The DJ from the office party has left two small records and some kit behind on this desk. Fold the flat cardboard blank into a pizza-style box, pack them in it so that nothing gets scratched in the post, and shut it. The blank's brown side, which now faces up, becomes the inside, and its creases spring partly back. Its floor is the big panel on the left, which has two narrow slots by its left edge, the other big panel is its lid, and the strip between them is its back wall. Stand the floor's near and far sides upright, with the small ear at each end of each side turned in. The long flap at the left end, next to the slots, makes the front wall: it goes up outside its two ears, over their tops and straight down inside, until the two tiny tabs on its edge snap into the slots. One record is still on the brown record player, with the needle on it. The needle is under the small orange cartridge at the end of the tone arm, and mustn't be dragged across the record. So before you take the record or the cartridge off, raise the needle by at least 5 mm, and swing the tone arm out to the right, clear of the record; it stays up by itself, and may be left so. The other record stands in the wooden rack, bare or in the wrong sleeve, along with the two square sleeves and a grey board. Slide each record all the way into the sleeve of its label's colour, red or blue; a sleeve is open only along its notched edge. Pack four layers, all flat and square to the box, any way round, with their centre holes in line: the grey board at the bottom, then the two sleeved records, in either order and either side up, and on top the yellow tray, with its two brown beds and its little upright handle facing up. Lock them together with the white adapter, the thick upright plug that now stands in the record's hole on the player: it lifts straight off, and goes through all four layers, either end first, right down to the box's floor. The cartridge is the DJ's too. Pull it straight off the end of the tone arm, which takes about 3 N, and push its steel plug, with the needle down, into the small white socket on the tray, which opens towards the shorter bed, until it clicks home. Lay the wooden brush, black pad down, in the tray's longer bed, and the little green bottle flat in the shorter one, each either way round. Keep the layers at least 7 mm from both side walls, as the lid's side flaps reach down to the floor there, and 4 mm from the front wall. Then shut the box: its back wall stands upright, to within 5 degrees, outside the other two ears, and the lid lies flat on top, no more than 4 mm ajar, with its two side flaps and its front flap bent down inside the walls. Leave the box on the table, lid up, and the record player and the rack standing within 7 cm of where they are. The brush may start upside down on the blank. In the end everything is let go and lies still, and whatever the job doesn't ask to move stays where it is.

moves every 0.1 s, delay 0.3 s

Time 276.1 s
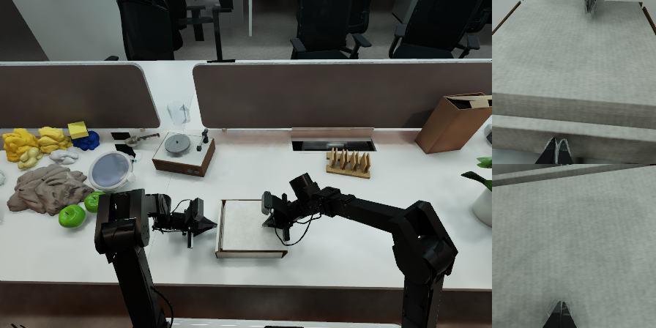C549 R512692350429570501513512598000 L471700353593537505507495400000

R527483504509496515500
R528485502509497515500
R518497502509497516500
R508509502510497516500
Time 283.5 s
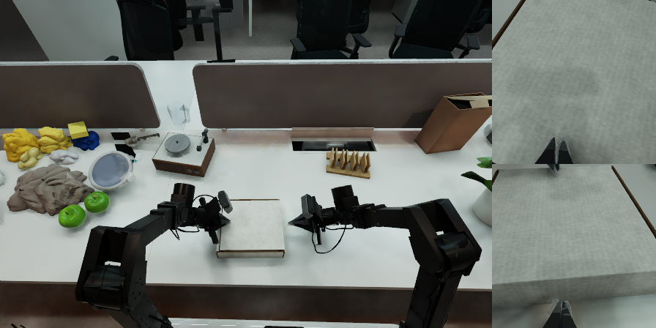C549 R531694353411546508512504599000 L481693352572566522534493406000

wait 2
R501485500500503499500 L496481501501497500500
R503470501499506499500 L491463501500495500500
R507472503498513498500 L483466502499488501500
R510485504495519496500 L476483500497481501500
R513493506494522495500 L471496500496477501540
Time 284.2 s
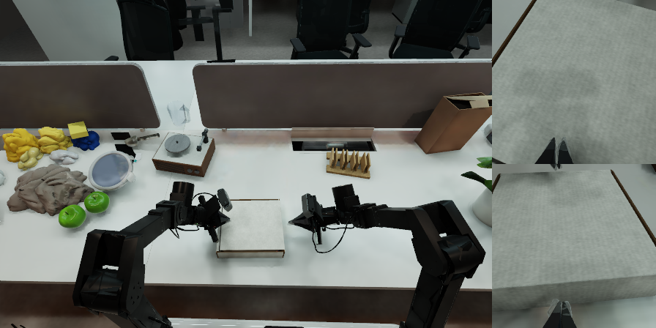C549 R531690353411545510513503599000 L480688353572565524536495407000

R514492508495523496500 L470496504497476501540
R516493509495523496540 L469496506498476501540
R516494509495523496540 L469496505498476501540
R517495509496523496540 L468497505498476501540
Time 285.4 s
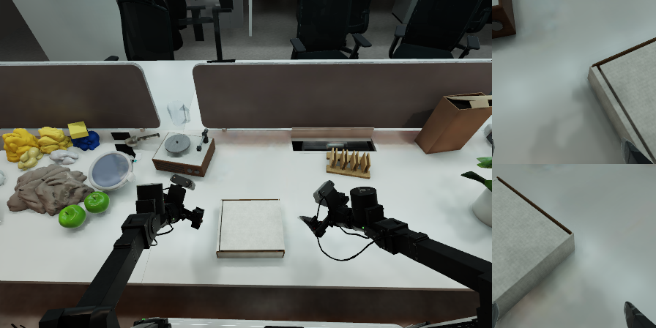C549 R547677357443560556575510565084 L451674355533568565591494460083

R520494507497523496500 L468494504499476501500
R515496506498516497500 L477496503499483501500
R516496506498517497500 L488499500499491501500
R517495506497520497500 L495501499499497501500
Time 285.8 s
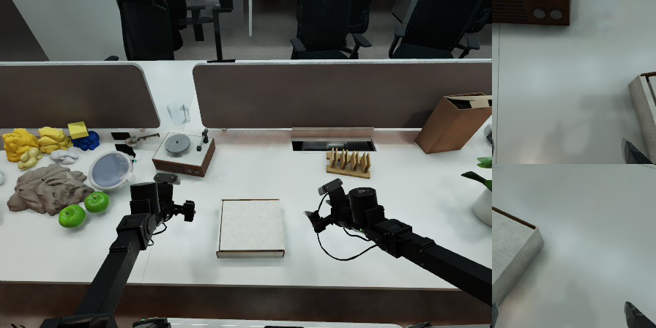C549 R553676358462566565590510543085 L441672355514569571599494487083

R519494506497522496500 L497502500
R519495505497519497500 L497501500
R517497505498516497500 L497501500
R512499504499511497500 L498501500
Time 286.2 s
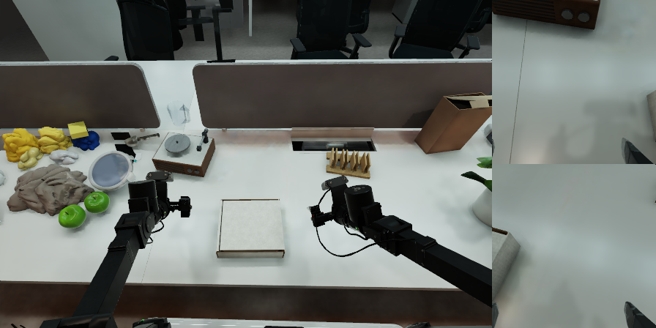C549 R558674359477569568597508525085 L438671356506569572600494497083

R510499504499510497500
R511498504499511497500
R513497504499513497500
R513498504499514497500
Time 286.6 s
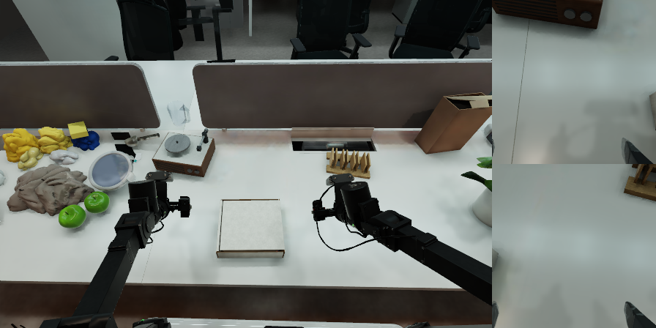C549 R562673359489572568599506510085 L437672356505569572600495498083

R511499503499510498500
R508500503500506498500
R506500503501504498500
R505499504501504498500
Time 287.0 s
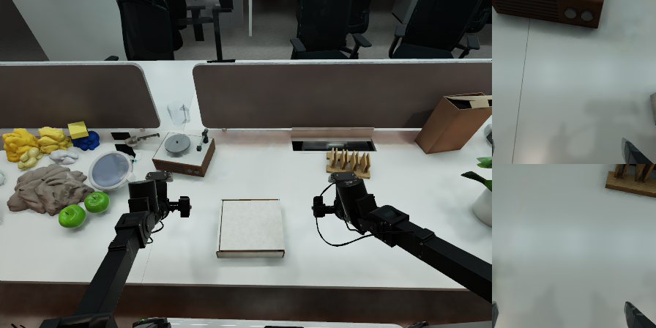C549 R565672360498574567600504499085 L437672356505570572600495498083

R505499503501503498500
R505500503501503498500
R504500502
R503500502
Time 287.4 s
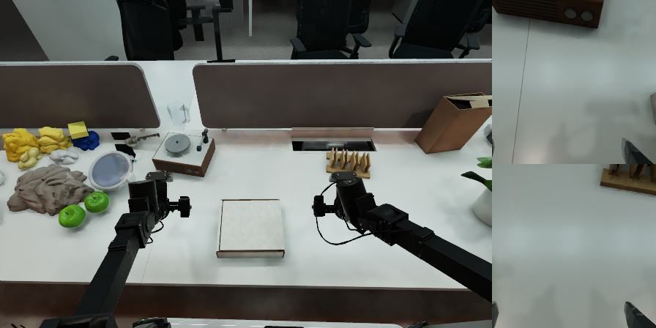C549 R565672360500574567600504496085 L437672356505570572600495498084

hold
hold
hold
hold
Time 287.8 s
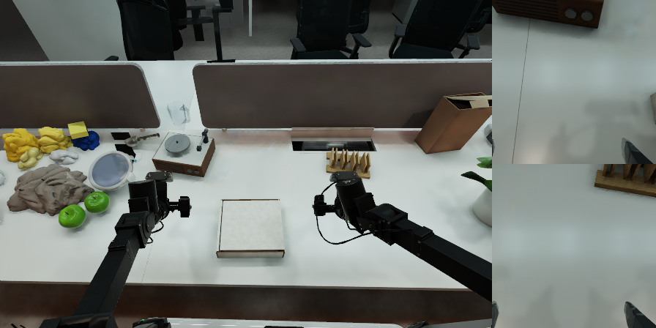C549 R566672360502574567600502494085 L437672356505570572600495498084

hold
hold
hold
hold
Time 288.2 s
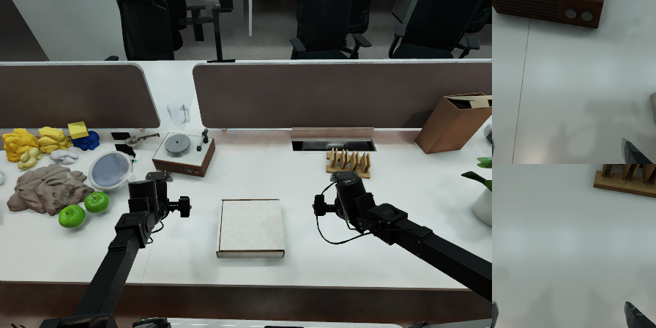C549 R567672360502574567600502494085 L437672356505570572600495498084

hold
hold
hold
hold
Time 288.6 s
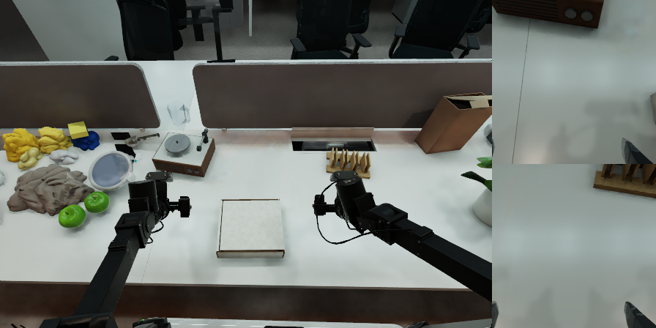C549 R567672360502574567600502494085 L437672356505570572600495498084

hold
hold
hold
hold
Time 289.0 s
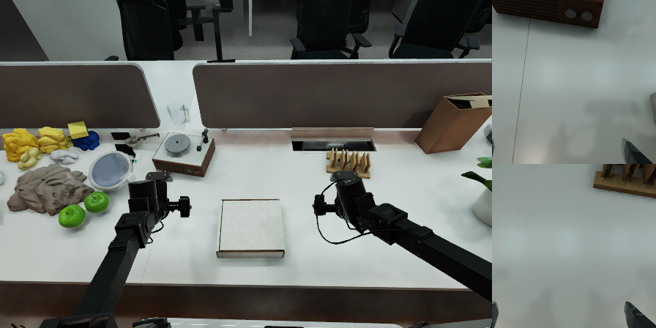C549 R567672360502574567600502494085 L437672356505570572600495498084

done
